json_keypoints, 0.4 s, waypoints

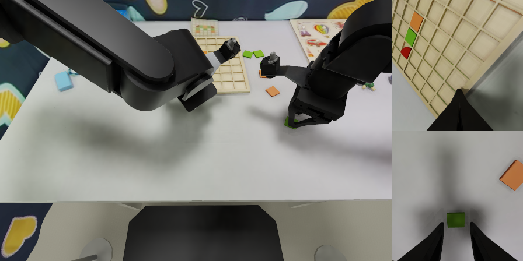R 415 -180 24, 1 1 -100, 87 -49 1, 34. L 497 40 19, 53 0 -85, -70 -56 -44, 0. Base. Camera 217 25 320, 49 0 -87, 0 -100 0
{"right": {"points": [413.5, -180.8, 144.4, 391.3, -166.5, 24.2, 438.4, -192.9, 24.5]}, "left": {"points": [432.7, 40.1, 120.5, 489.7, 34.0, 14.6, 503.7, 45.1, 23.5]}, "base": [0.0, 0.0, 0.000]}

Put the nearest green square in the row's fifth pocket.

{"right": {"points": [412.6, -179.8, 137.1, 390.2, -164.8, 16.9, 438.3, -191.6, 17.3]}, "left": {"points": [434.0, 41.4, 118.4, 489.8, 36.8, 11.8, 503.9, 48.0, 20.5]}}
